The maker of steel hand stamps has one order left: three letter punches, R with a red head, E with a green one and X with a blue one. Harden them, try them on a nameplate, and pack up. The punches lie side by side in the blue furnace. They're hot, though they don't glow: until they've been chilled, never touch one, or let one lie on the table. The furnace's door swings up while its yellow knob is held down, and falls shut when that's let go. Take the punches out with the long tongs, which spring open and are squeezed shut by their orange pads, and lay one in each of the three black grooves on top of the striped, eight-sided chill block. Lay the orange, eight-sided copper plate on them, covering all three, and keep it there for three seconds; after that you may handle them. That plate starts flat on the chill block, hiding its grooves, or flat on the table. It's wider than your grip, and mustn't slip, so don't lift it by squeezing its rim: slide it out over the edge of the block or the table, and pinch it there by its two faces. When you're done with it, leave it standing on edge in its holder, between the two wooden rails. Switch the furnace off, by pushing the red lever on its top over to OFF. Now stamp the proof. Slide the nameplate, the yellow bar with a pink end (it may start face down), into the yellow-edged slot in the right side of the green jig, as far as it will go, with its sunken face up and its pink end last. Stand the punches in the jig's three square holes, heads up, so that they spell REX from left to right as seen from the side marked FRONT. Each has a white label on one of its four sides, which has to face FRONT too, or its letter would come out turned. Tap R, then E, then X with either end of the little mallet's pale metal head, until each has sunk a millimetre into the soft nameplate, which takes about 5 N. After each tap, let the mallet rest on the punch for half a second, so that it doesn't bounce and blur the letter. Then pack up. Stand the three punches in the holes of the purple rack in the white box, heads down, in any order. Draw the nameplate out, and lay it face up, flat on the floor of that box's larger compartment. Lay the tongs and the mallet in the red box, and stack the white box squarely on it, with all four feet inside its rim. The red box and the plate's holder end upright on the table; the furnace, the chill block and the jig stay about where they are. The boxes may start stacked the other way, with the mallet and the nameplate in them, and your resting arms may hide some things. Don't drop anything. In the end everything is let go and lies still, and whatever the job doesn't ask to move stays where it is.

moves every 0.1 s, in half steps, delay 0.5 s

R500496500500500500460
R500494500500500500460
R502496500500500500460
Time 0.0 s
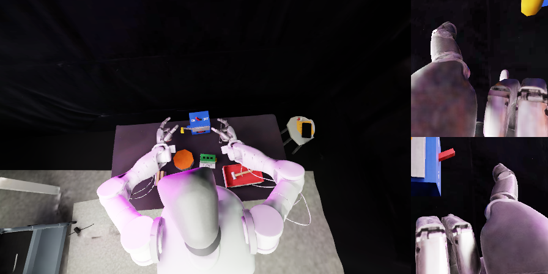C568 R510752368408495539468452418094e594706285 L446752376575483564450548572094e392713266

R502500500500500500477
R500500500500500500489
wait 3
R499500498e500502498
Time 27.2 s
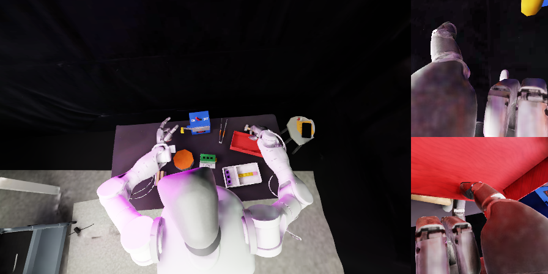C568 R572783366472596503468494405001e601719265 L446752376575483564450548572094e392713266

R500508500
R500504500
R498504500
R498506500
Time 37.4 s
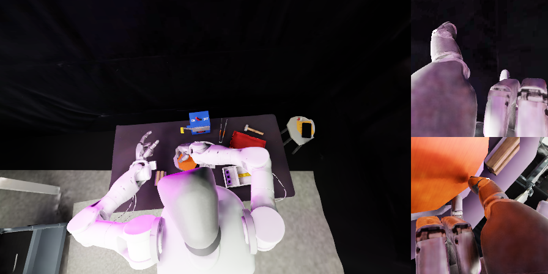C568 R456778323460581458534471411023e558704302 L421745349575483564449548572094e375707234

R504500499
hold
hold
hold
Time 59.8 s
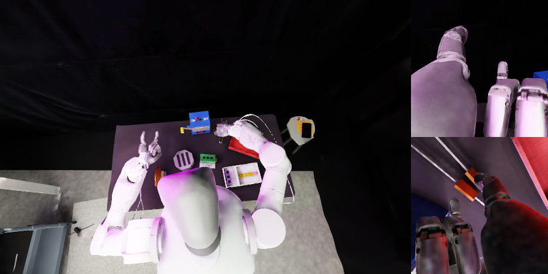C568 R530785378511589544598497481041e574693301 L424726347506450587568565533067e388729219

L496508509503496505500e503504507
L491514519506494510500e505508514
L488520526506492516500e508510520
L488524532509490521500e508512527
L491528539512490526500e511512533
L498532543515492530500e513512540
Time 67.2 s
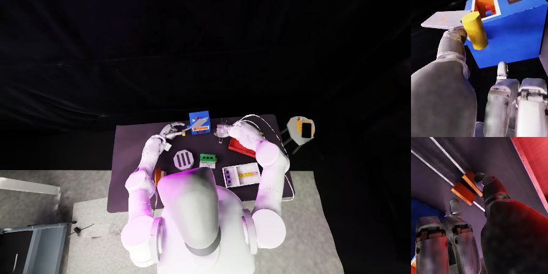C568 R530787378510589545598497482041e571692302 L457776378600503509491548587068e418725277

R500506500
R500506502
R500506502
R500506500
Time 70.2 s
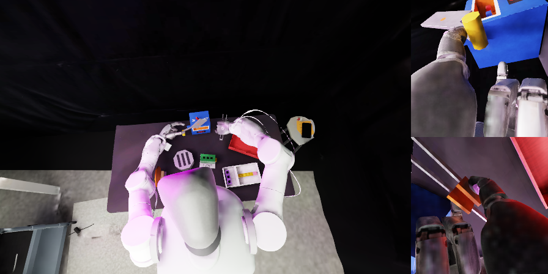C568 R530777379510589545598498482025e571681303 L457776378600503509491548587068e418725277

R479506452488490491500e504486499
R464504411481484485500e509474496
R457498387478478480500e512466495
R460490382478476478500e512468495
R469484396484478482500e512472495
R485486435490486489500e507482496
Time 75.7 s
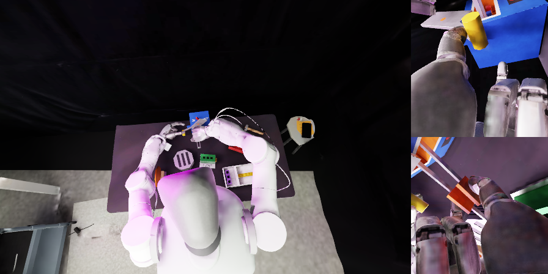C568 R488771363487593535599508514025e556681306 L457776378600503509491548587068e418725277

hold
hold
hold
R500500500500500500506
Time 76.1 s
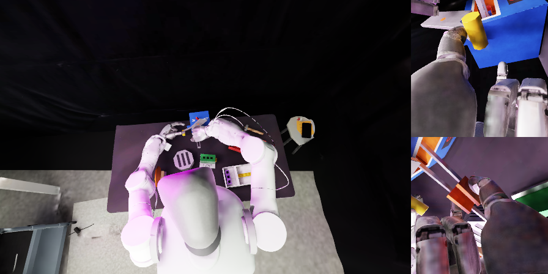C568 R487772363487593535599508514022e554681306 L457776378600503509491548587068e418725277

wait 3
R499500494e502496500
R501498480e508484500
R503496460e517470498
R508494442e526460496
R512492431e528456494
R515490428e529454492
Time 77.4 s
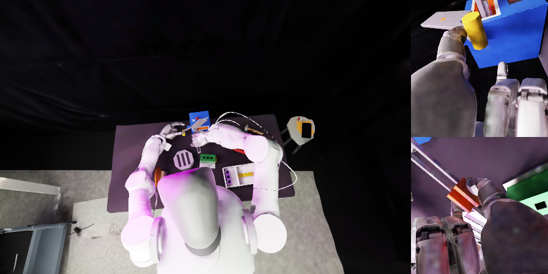C568 R488771353487593535599508514020e558674306 L457776378600503509491548587068e418725277

hold
hold
hold
hold
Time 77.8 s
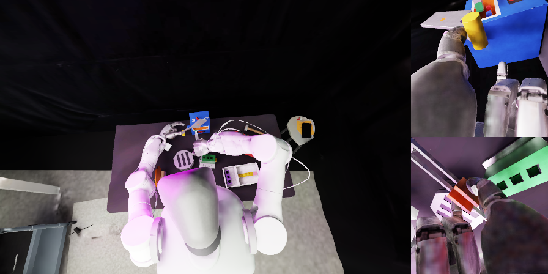C568 R490769339487593535599508514020e562667304 L457776378600503509491548587068e418725277

R483504477e498506501
R441510426500494498500e493522504
R415506389500490498500e488534507
R431498408502492500500e490528506
R470498460e495512503
R494500492
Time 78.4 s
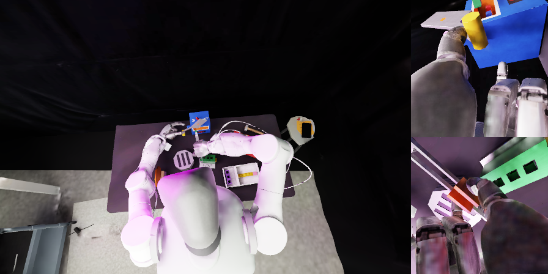C568 R490769338487593535599508514020e563666304 L457776378600503509491548587068e418725277

hold
hold
hold
R477510458498496500500e485514503
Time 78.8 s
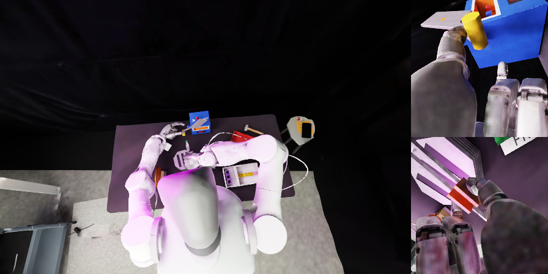C568 R477770321486592536598507519019e561671305 L457776378600503509491548587068e418725277

R434524380498488501500e457540508
R426522361498486501500e449546508
R464508426498492501500e472524504
R494500484
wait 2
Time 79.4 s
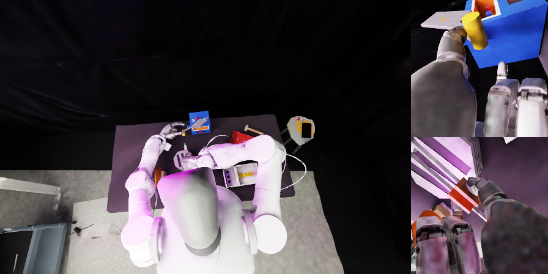C568 R472771313485592535597507521019e559673306 L457776378600503509491548587068e418725277

hold
R500504500
R500510500
R500510500e477488501
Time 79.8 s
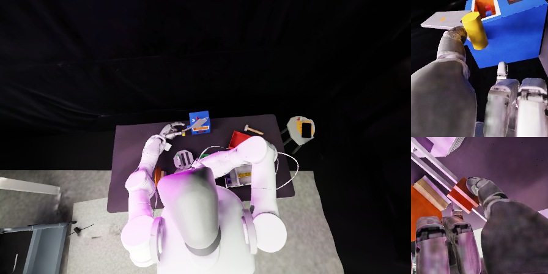C568 R465773300483593533596508526019e553678306 L457776378600503509491548587068e418725277

R498508500e475482500
R498508500
R500506500
R500506500
R500506500e484492500
R500506498e482490500
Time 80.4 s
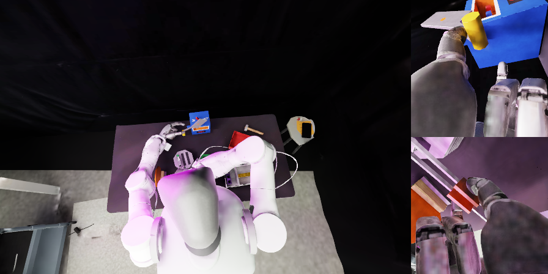C568 R466775300483593533596508526019e552677306 L457776378600503509491548587068e418725277

R500506500
R500508500
R498508500
R500506498
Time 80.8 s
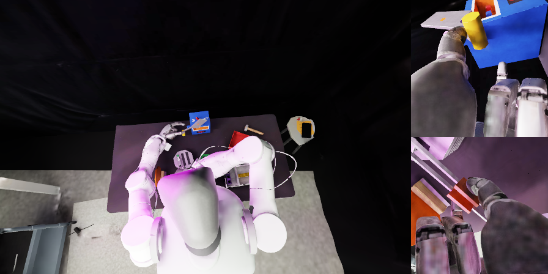C568 R465776300483593533596508526019e550677306 L457776378600503509491548587068e418725277

R499504498
R495504497
R496504499
R498502500500500498514e490494500
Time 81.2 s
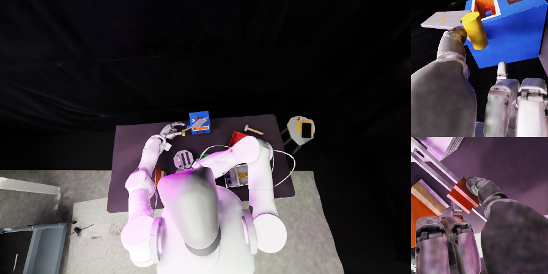C568 R465778300483593533596508526019e548676306 L457776378600503509491548587068e418725277

R499500498500500498513e492494500
R500500498500500500507
hold
hold
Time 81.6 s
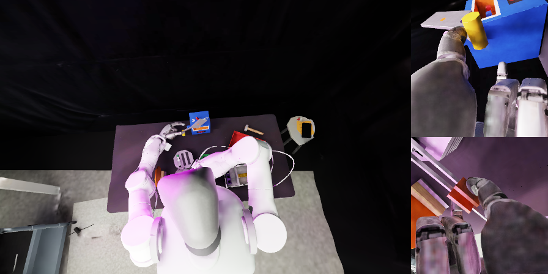C568 R465778300483593533596508526019e547677306 L457776378600503509491548587068e418725277

hold
hold
hold
hold
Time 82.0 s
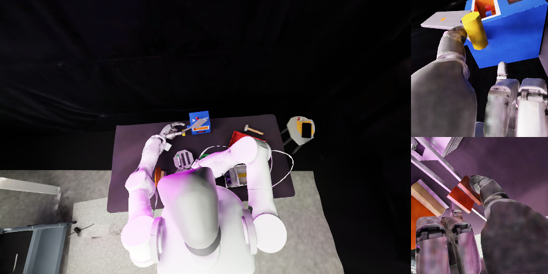C568 R465779300483593534596508526028e546676306 L457776378600503509491548587068e418725277

hold
R499476496
R500454492
R500448498500500500496
R502452500
R501474502
R501494502
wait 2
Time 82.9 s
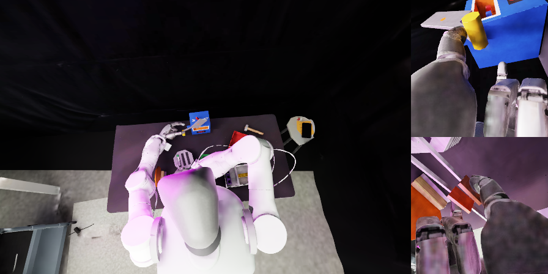C568 R465772299483593533596508526028e547672306 L457776378600503509491548587068e418725277

R503500523500502500500e510504500
R513498583497506503500e539516501
R543500650497510505500e570530498
R590506692499514504500e590538493
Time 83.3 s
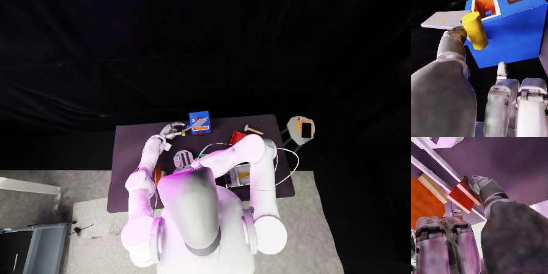C568 R465768299483593533596508526026e550669306 L457776378600503509491548587068e418725277

R635514692502514500500e594540485
R652518657503512497500e581534480
R613514595501508494500e551522485
R547506536e520510494
R507502506
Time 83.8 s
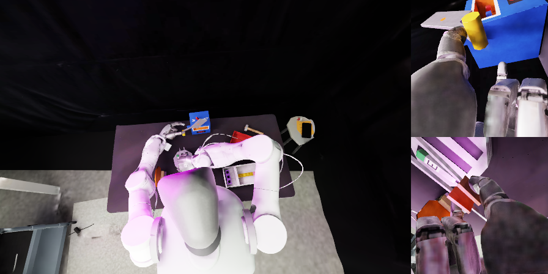C568 R472768321483593533597511521026e559673305 L457776378600503509491548587068e418725277

hold
hold
hold
R499498512497498495500
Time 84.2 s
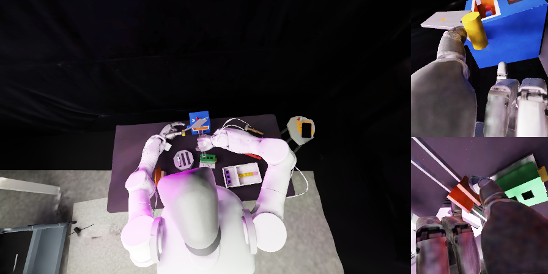C568 R496771348487593535599508514026e573679303 L457776378600503509491548587068e418725277

R497496522496494491500
R494496523496494489500
R494498523497498493500e458482511
R497500522e463482510
R497498522
R496500518
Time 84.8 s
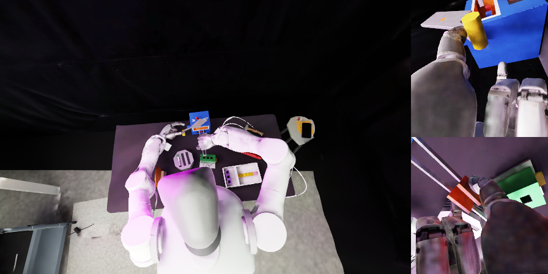C568 R497771350489594534599506515026e571679303 L457776378600503509491548587068e418725277

R496500516
R497500512
R498500510e479492503
R497502512e477490503
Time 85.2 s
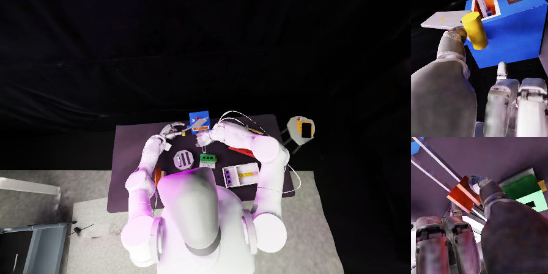C568 R496770355493594532599502517026e565677305 L457776378600503509491548587068e418725277

R497500514
R498500510
R498500508
R498500508
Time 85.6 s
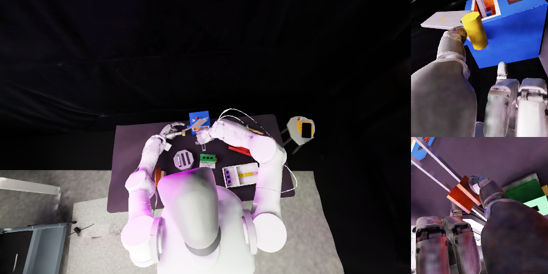C568 R496770358493594532599502517026e562678305 L457776378600503509491548587068e418725277

R499500506
R499500506e483492502
R499500506e481492502
R498498508
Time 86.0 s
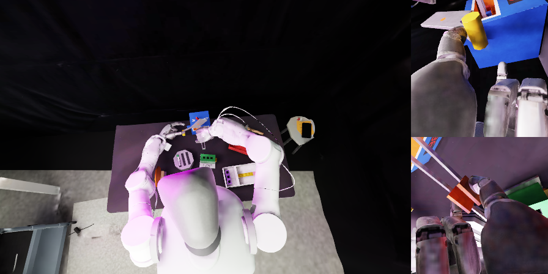C568 R495770361493594532599502517026e559677306 L457776378600503509491548587068e418725277

R498500508
R499502506
R499500504
R499502504
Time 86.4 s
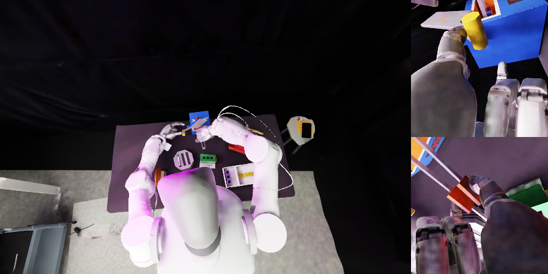C568 R495770362493594532599502517026e557677306 L457776378600503509491548587068e418725277

R499504504
R499506504e485500501
R499506504e485500501
R498502501500500500488
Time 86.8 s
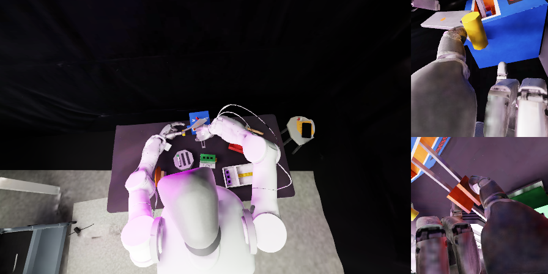C568 R495770363493594532599502517026e555678306 L457776378600503509491548587068e418725277

R500500500500500500488
hold
hold
hold
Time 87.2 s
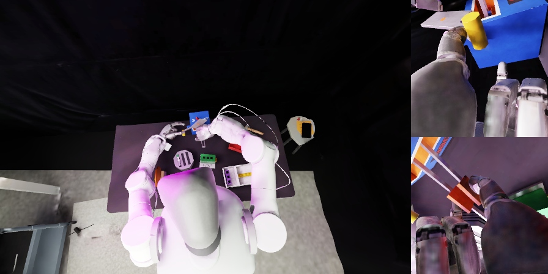C568 R495771364493594532599502517026e554678306 L457776378600503509491548587068e418725277

R500500500500500500506
hold
hold
hold
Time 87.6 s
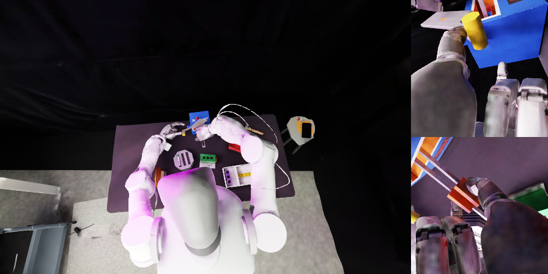C568 R495772364493594532599502517020e554678306 L457776378600503509491548587068e418725277

R499500494e504496501
R503498480e511484498
R507498461e519470496
R509496445e526458494
R512492433e529452492
R513488427e529452488
R513488429e529458488
R509488443e523466489
R506490465e514480493
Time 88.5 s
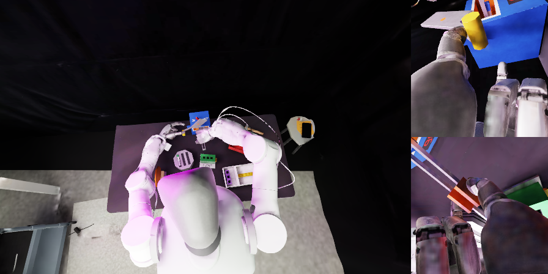C568 R495771358493594532599502517020e556674306 L457776378600503509491548587068e418725277

R503496486e505492497
hold
hold
hold
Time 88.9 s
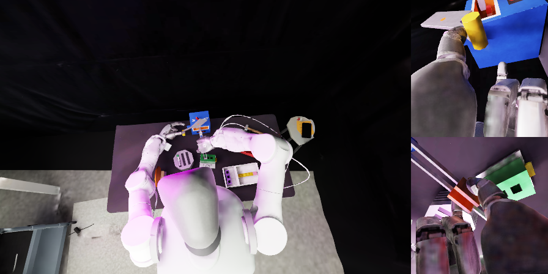C568 R498769343493595532599502517020e562665304 L457776378600503509491548587068e418725277

hold
R476510472500496502500e501512502
R429524411501488502500e502540509
R397520373504484507500e504558509
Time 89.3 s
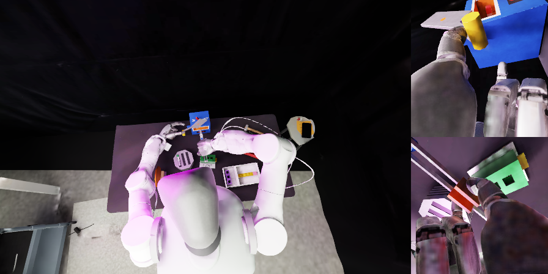C568 R498769340493594532599502517019e563663303 L457776378600503509491548587068e418725277

R413502399506488510500e504548507
R463496458503496505500e501522502
R494500492
hold
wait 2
